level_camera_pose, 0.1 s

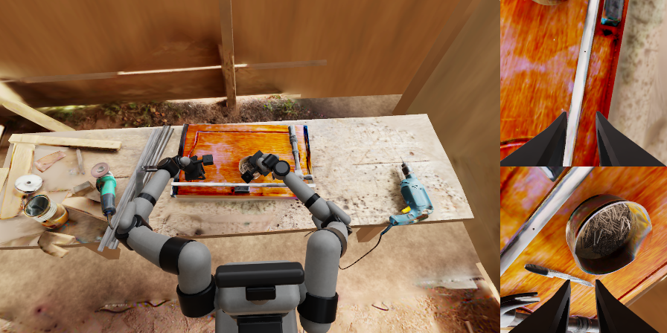R 34 1101 668, -9 94 34, -69 -30 65, 23. L -222 1096 624, 43 90 8, 17 1 -99, 27. Camera 1234, -1 85 52, 100 1 0
R509775417491594534431470565023 L445774406543590508517501401027

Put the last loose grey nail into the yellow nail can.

R511775414492594532431471566024 L445774406543590508517501401028
